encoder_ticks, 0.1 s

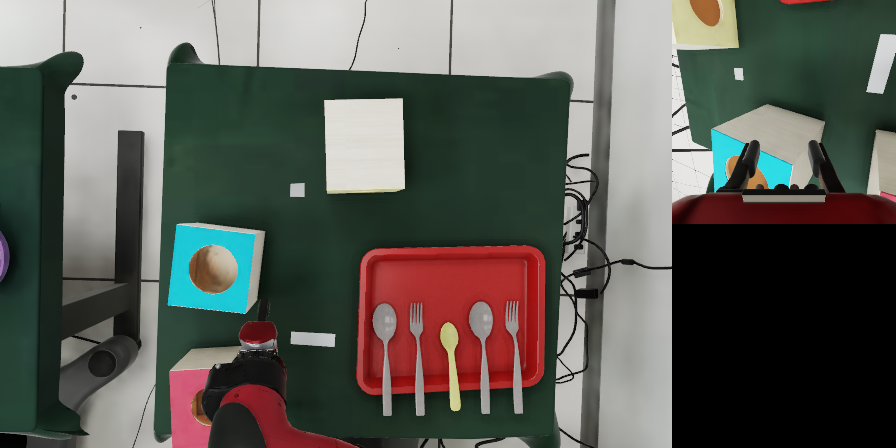R joints -15 -45 15 143 13 -34 171, 504 135 179, 46 1 -89, -89 0 -46, 44. Camera 666 35 1050, -2 -1 -100, -1 -100 1
1875,1535,2223,3672,2190,1662,3994,44

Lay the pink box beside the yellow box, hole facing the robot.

2018,1445,2181,3681,2386,1871,3919,45
